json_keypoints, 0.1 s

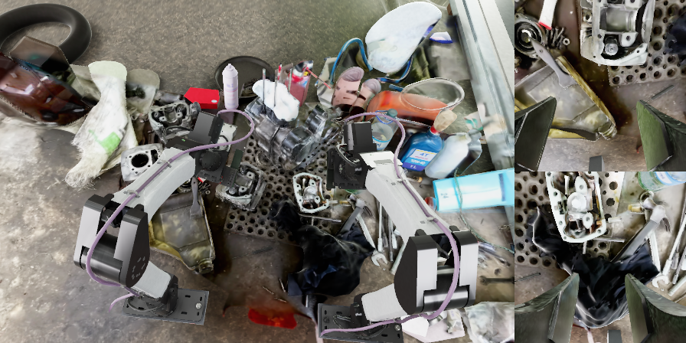R 342 -185 242, 49 2 -87, 6 -100 1, 49. L 332 164 235, 47 -14 -87, -27 -96 1, 87. Camera -118 21 1012, 52 3 -85, 10 -99 2
{"right": {"points": [283.0, -187.6, 346.4, 340.2, -150.4, 241.8, 344.3, -219.0, 242.3]}, "left": {"points": [276.0, 180.7, 339.1, 318.2, 112.0, 235.4, 346.8, 215.1, 233.9]}}

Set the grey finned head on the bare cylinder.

{"right": {"points": [296.7, -167.8, 316.9, 357.4, -131.2, 214.2, 361.1, -199.1, 214.7]}, "left": {"points": [290.0, 162.8, 309.0, 334.7, 93.1, 207.0, 365.5, 195.6, 206.5]}}
